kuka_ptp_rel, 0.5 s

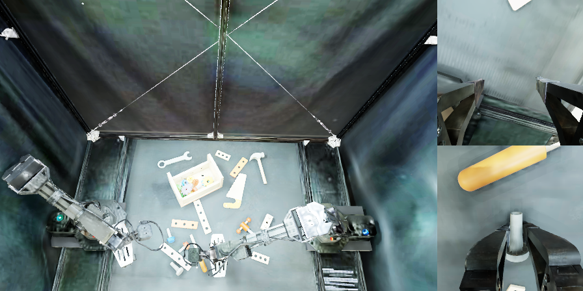R joints 15 30 -1 0 58 13, -121 -23 12, 0 2 -100, 100 5 0, 13. L joints -34 -33 54 0 60 -58, -107 314 110, -7 -12 -99, -91 -40 11, 59. Camera -225 26 1227, 45 -3 -89, 1 -100 4

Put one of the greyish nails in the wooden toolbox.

R: PTP_REL {A1 -1.15, A2 -4.99, A3 -5.12, A4 0.26, A5 10.74, A6 -1.17}
R: GRIP(0.0)
